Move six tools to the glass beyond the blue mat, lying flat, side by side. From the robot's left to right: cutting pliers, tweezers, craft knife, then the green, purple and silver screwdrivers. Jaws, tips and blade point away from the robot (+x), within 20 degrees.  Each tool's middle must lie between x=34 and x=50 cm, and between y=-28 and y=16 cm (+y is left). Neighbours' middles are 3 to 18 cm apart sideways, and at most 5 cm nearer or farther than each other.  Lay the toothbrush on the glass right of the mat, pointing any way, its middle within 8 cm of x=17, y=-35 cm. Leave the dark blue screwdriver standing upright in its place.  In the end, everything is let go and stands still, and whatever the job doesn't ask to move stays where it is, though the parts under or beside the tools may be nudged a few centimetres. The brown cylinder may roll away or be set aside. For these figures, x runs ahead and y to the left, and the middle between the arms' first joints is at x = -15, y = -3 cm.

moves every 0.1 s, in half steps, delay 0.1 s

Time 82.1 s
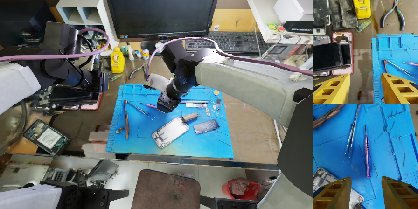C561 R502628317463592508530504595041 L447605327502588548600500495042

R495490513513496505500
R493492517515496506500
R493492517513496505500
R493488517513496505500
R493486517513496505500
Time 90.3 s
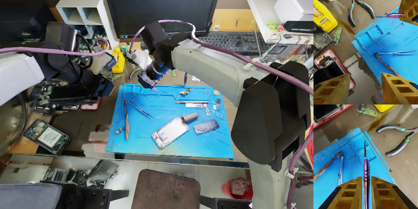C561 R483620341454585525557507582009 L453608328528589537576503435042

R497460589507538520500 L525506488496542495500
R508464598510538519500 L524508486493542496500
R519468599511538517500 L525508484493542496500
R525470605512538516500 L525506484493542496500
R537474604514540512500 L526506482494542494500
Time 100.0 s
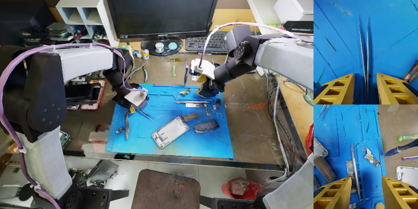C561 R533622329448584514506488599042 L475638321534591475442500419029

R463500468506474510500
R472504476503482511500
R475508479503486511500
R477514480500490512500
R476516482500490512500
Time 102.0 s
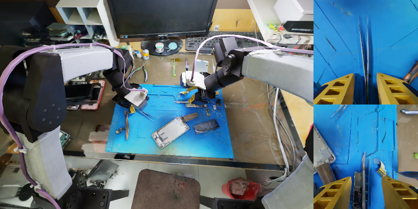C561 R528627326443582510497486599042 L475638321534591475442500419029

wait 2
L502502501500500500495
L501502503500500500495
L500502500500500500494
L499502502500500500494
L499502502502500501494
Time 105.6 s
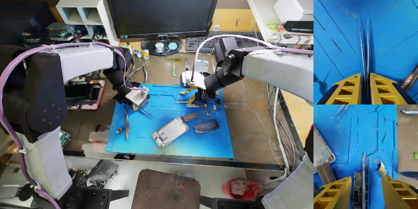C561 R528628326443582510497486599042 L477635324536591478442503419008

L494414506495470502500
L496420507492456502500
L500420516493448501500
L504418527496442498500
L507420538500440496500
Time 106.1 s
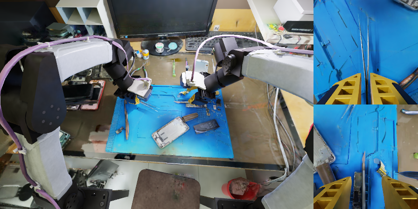C561 R528628326443582510497486599042 L478631327537591482461498408008

L509424546504438493500
L513426552507436492500
L515426556509436491500
L514428558509436491500
L514430558510436494500
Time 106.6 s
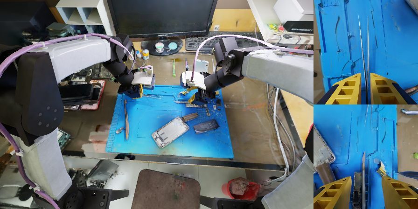C561 R528628326443582510497486599042 L480629333540591495495496400008

L515434556510438494500
L514436558511438497500
L510438560511438497500
L509438564513436498500
L509440567514436496500
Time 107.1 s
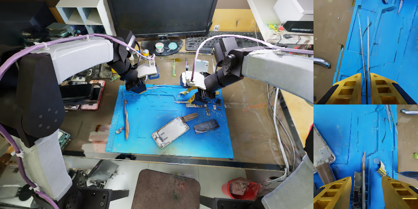C561 R528628326443582510497486599042 L484629340539592507530495405008

L509442571514436496500
L510444574514436496500
L510448578513434498500
L510460578513434498500
L509474575510434499500
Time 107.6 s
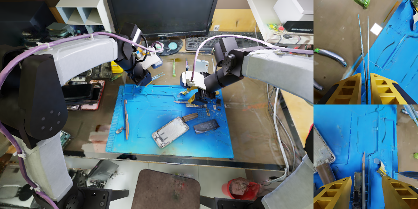C561 R528628326444582510497486599042 L488626349533591523561498421008

L505484571507434499500
L506482574507434499500
L504476577509434500500
L504476577512434500500
L501480573509434500500
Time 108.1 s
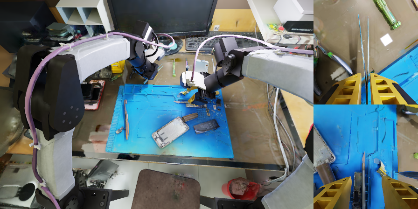C561 R528628326444582510497486599042 L492629358523592532584498447008

L499488568508434502500
L496492566506434501500
L489500553503438504500
L486504542500444504500
L480498528502456505500
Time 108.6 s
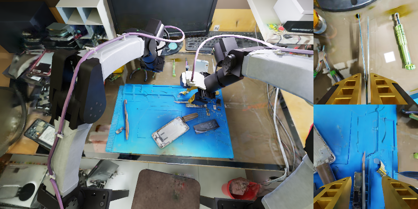C561 R528628326444582510497486599042 L497633370512591541597497477008

L477498517502468505500
L477496513502476505500
L480496516503480506500
L482496517503482506500
L482492516503484506500
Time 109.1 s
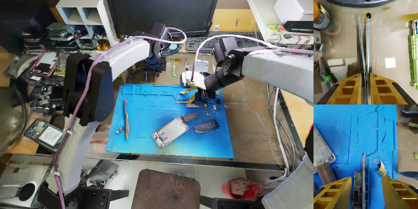C561 R528628326444582510497486599042 L496638371506591540599498490008

L483490514504488505500
L483492511503490506500
L482498508503492506500
L482498508503492506500
L484496509503494506500
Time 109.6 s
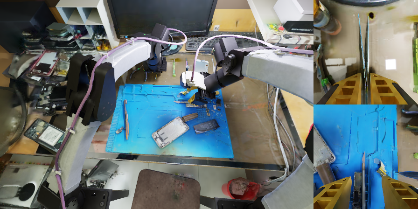C561 R528628326444582510497486599042 L497638372505591541600498492008

L484496509503494506500
L484496509503494506500
L482496508503494506500
L482496508503494506500
L485496508503494504500
L487496507
L490496506
L494496503
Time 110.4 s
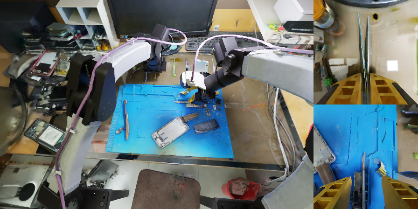C561 R528627326443582510497486599042 L495638372502591542600500494008

L496496503
L499496502
hold
hold
hold
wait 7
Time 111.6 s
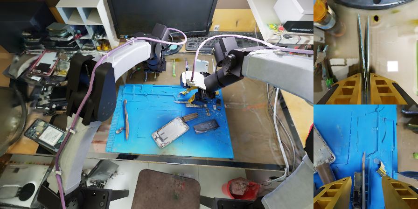C561 R528627326443582510497486599042 L495638373502590543600500494008

hold
hold
L501500498499500502517
L501500498499500502517
L500500500500500500510
L499504497
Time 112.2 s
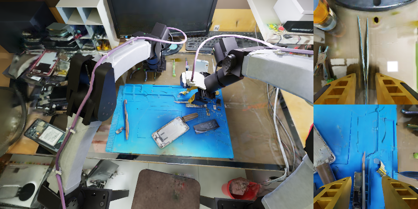C561 R528627326443582510497486599042 L495637373502590543600500494024

L499504497
L499504497
R481518494500500500495 L499476490
R461538488500500500495 L498448483
R462548491500500500494 L496420477
R474548502502502501494 L497390476
R490542518504506502494 L500368484506500497500
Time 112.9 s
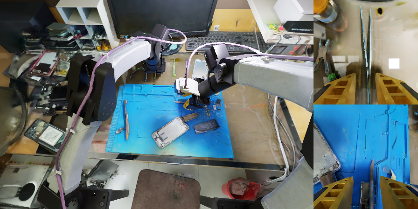C561 R521632322443582508493486599032 L494637369499593537600503495024

R501538519502508501494 L492348482509500496500
R501534514498506499494 L482340474509500496500
R503530511496506498494 L482370474508500498500
R503530506494504499494 L469380469508500498500
R506532506494504499494 L458390464505500498500
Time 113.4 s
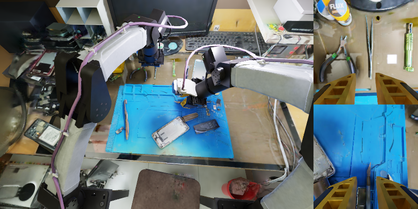C561 R521633323442581511494483598023 L492622366500593538600502495024

R504532505494504499494 L444394456
R504528502494504499494 L435398451504500500500
R504520502494504499494 L433404448
R504510500 L436410442
R504504500 L454424455504506500500
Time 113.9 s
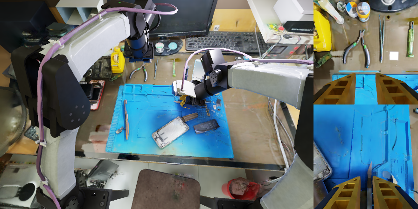C561 R521636324443582509496486599013 L480609359498593537600503499024

R504502502 L455428453505506498500
L453430449505506498500
L440430438505506498500
L453428452507506495500
L454426450510508494500
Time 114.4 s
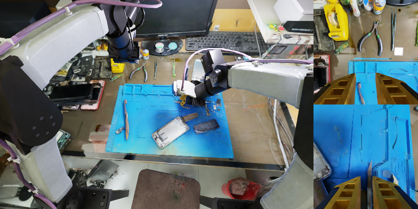C561 R521637324443582509496486599013 L469601351496593538600505500024

L454430446510510494500
L449434436507510495500
L460438451508510493500
L461438449508510493500
L459444441507510495500
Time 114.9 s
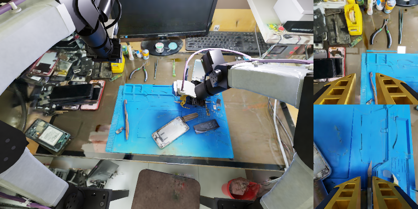C561 R521637324443582509496486599013 L459593343496591541600504500024

L450444429506510494500
L462448441506510494500
L462444441507510495500
L461450438506512494500
L453452427503512495500
